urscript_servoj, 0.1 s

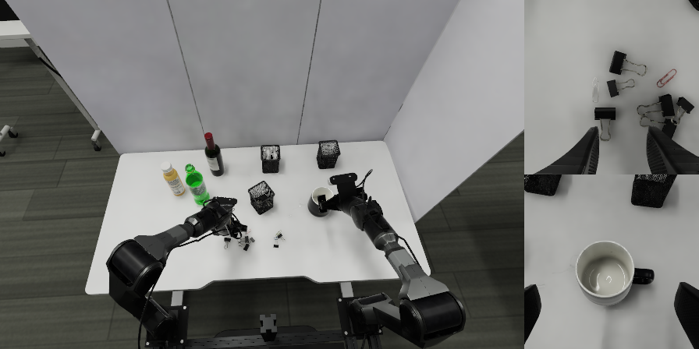R joints 12 74 -46 -4 28 2, 334 -248 200, 64 12 -75, 18 -98 -1, 99. L joints -39 97 -57 7 45 -35, 268 112 91, 15 -4 -99, -15 -99 1, 34. Camera -95 -14 1040, 53 0 -85, -3 -100 -2
servoj([0.2111, 1.2903, -0.8011, -0.0679, 0.4831, 0.0419]) # right
rq_move(2) # right
servoj([-0.6860, 1.6987, -0.9988, 0.1283, 0.7818, -0.6190]) # left
rq_move(168) # left

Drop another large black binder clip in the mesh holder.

rq_move(0) # right
servoj([-0.6840, 1.7111, -0.9221, 0.1660, 0.7097, -0.6623]) # left
rq_move(171) # left
